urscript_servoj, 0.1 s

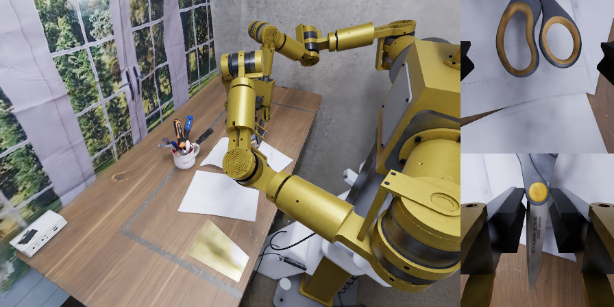R joints -16 89 54 -55 43 115 -39, 446 -79 142, 0 10 -99, 100 -3 0, 20. L joints 6 94 -36 -58 -74 97 25, 449 20 167, -5 -38 -92, -99 12 0, 91. Camera 193 720 781, 31 -66 -68, -91 -42 -1
servoj([-0.2778, 1.5610, 0.9490, -0.9528, 0.7524, 2.0058, -0.6787]) # right
rq_move(200) # right
servoj([0.0992, 1.6400, -0.6257, -1.0082, -1.2839, 1.6991, 0.4303]) # left
rq_move(0) # left

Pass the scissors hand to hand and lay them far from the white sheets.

rq_move(255) # right
servoj([0.1364, 1.6524, -0.6050, -1.0009, -1.2613, 1.6641, 0.4373]) # left
